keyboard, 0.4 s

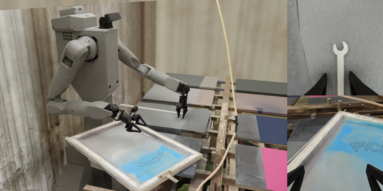R -8 758 1502, 87 38 -32, -35 2 -94, 89. L 281 860 1885, -13 94 -32, -90 2 43, 31. Camera 873, 0 34 94, 100 0 0

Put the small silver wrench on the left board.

L> f2 s1 l1 x31
